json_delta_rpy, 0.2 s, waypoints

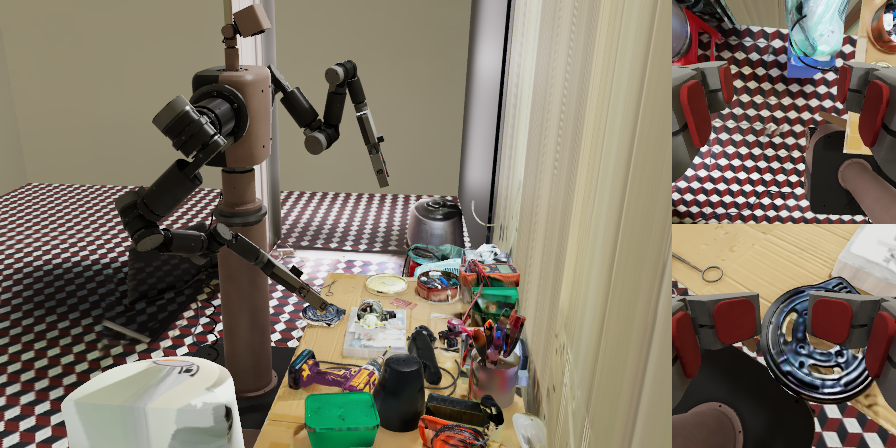R 266 -66 21, 63 38 -68, 52 -86 0, 9. L 431 413 288, 32 -1 -95, -1 -100 0, 106. Camera 484 -1778 915, -10 93 -34, 99 10 0

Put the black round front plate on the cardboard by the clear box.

{"right": {"position": {"x": 0.4, "y": -0.2, "z": -3.5}, "rotation": {"roll": 0.0, "pitch": 0.0, "yaw": -0.1}, "grip": 0.00}, "left": {"position": {"x": -0.2, "y": -0.1, "z": -0.3}}}
